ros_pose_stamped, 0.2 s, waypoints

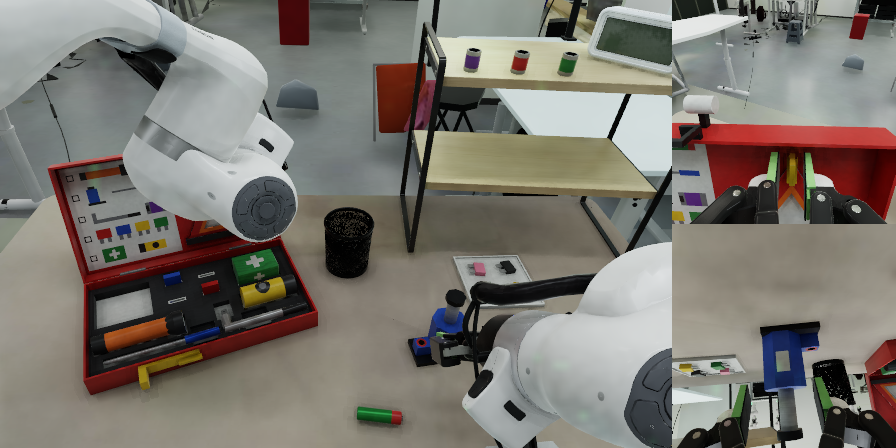R 319 -170 79, 70 12 -71, -16 99 1, 62. L 597 194 185, 88 34 -34, 37 -93 2, 20. Camera -83 26 582, 79 -4 -61, -2 -100 3
right_pose: {position: {x: 0.3185, y: -0.1699, z: 0.0789}, orientation: {x: -0.075, y: 0.921, z: 0.036, w: 0.382}}
right_gripper: {position: 0.0618}
left_pose: {position: {x: 0.5973, y: 0.1943, z: 0.1851}, orientation: {x: -0.801, y: -0.161, z: -0.567, w: 0.100}}
left_gripper: {position: 0.0200}

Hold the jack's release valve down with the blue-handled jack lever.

right_pose: {position: {x: 0.3184, y: -0.1699, z: 0.0788}, orientation: {x: -0.075, y: 0.921, z: 0.036, w: 0.381}}
right_gripper: {position: 0.0616}
left_pose: {position: {x: 0.5873, y: 0.1901, z: 0.1854}, orientation: {x: -0.802, y: -0.161, z: -0.566, w: 0.101}}
left_gripper: {position: 0.0198}
